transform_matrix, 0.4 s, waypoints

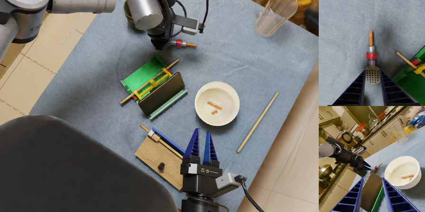R 268 -125 189, 91 41 -10, 26 -73 -63, 41. L 497 104 50, 21 -24 -95, -93 -36 -11, 31. Camera 167 -56 904, 14 9 -99, 52 -85 0
right matrix: 0.333 0.260 0.907 0.268 -0.546 -0.731 0.410 -0.125 0.769 -0.631 -0.101 0.189; gripper: 0.041
left matrix: 0.316 -0.926 0.209 0.497 -0.900 -0.362 -0.243 0.104 0.301 -0.112 -0.947 0.050; gripper: 0.031

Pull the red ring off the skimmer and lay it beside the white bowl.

right matrix: 0.333 0.259 0.907 0.268 -0.546 -0.731 0.409 -0.125 0.769 -0.632 -0.102 0.188; gripper: 0.042
left matrix: 0.327 -0.923 0.203 0.504 -0.897 -0.371 -0.241 0.097 0.298 -0.103 -0.949 0.016; gripper: 0.032
